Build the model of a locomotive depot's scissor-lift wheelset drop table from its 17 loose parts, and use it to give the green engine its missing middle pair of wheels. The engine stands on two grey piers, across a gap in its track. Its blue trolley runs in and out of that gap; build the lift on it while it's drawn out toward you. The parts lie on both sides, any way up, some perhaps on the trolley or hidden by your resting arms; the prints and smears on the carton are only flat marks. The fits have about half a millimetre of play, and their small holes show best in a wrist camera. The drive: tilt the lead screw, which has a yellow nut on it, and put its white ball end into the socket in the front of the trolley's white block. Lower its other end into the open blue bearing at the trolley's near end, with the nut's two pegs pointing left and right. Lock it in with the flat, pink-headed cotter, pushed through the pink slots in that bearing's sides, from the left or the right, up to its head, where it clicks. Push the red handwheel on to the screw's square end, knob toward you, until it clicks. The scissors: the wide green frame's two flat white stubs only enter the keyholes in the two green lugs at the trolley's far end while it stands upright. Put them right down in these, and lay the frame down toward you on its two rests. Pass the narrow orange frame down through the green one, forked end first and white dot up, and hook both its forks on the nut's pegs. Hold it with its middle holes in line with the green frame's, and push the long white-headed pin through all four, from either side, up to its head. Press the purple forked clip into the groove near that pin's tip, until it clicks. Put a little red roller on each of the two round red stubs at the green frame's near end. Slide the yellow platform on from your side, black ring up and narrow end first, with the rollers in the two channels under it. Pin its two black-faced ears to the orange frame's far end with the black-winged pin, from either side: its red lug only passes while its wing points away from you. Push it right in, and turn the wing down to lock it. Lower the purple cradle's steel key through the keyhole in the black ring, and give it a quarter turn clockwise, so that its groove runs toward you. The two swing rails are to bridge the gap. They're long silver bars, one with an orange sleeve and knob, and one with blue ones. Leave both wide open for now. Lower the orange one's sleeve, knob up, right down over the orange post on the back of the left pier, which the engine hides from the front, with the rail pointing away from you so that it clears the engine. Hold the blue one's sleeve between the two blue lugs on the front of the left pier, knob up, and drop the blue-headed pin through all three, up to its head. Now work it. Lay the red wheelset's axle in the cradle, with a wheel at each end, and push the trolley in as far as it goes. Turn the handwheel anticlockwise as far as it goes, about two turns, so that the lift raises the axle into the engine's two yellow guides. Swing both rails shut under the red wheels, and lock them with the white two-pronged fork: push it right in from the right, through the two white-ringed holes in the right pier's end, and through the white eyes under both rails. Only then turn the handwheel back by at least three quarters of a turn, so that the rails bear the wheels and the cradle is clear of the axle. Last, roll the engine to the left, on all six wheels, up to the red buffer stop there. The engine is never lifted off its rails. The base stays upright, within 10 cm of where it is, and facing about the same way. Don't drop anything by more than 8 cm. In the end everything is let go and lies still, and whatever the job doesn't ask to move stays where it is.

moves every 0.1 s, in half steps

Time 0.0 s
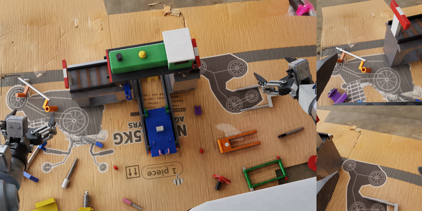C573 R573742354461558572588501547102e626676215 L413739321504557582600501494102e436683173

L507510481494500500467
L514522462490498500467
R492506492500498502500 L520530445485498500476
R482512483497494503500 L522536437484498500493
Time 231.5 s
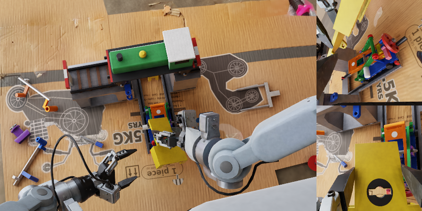C573 R498760310453579540588541523062e603655313 L482765288581541542497574433101e389658219

R500530500523508473490e434564492 L496534509492498508500e503506521
R499530504523510475490 L497518503497500505500
R497528505523510475490 L499504506
R500532506523510473490e431566472 L499500504
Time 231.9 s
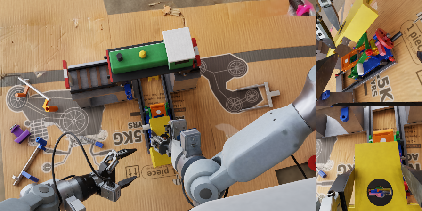C573 R498765312472577557596519522062e588666312 L482769288580544541495572431101e389659221

R501534504523510473490e441574456 L501500504
R504540499516510479490 L501500504
R498536500512506486490 L501500504
R503532505511504488490e490544456
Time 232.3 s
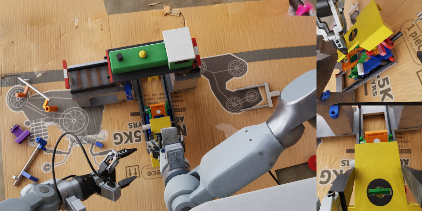C573 R498771313484572567598504519062e579677305 L482769288580544541495573431101e389659221

R503528503508502492490e506546450
R509522498501504494490
R508516502
R501514502e517526465
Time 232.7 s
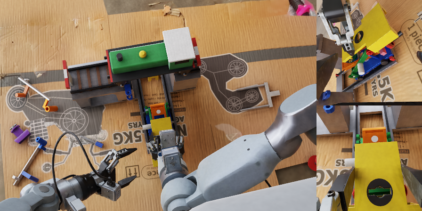C573 R498774313487571569598501518062e580682299 L482769288580544541495573431101e389659222

R500516500e523532456
R507522496 Le498496510
R506518500 Le497494512
R503508503
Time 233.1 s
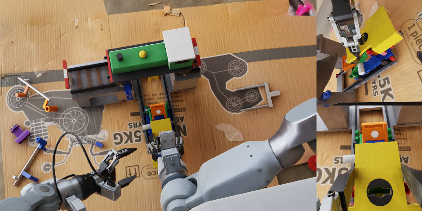C573 R499777313488572569598500518062e583686294 L482769288580544541495573432101e389658223

Re504512483
Re504512483
R504504499
hold
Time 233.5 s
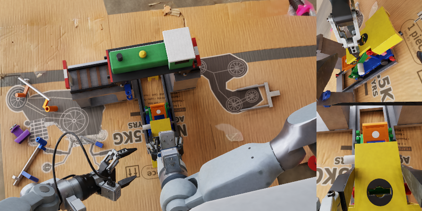C573 R498777313487572569598501518062e584687292 L482769288580544541495573431101e389658223

hold
hold
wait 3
R502500500502498500490
hold
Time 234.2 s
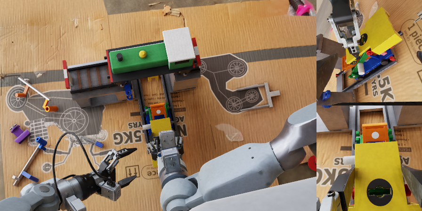C573 R498777313487571569598500518062e584687292 L482769288580544541495573431101e389658223

Re509506490
Re507506489
hold
hold
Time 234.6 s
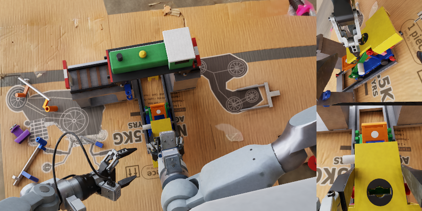C573 R499778313487571569598500518062e585687291 L482769288580544541495573431101e389658223

hold
R500500506499500498490
R499500512
R498500516496500499490
R499500518e512502493
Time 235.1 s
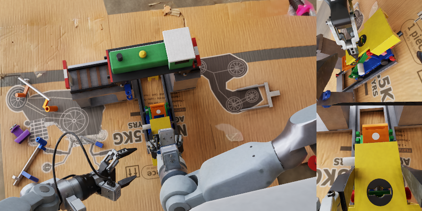C573 R498778315487572568598500519062e585687292 L482769288580544541495573431101e389658223

R500498516498502500490e514504487
R500500510496502499490
R497500512
R497500514
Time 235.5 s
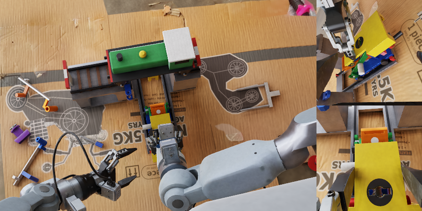C573 R498778317488574567598500518062e587687291 L482769288580544541495573431101e389658223

R499500514498500500490
R498500516e508502494
R498500516e509504490
R499502512498502500490
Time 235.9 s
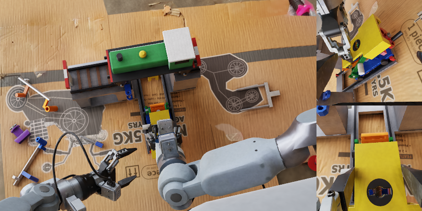C573 R497778320488574566598500518062e587687290 L482769288580544541495573431101e389658223

R499502514496500499490
R499500514
R500500516
R498500516498500500490
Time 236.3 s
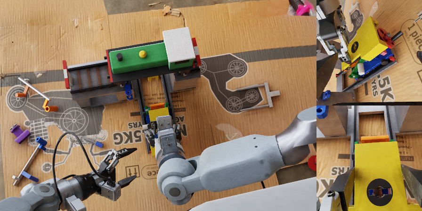C573 R497778322488576564598500519062e588687291 L482769288580544541495573431101e389658223

R499500514
R500500516498502500490e506504493
R498502516e506504491
R499502514
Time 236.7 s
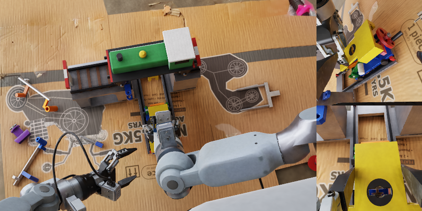C573 R497778325489577563598500518062e588687291 L482769288580544541495573431101e389658223

R499502512498500500490
R499502514
R499502514
R500502516498500500490
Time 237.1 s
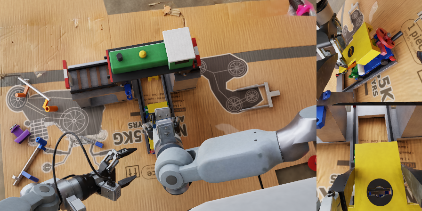C573 R496779327489577562598500518062e588686291 L482769288580544541495573431101e389658223

R500502516
R500500515
R500500506
hold
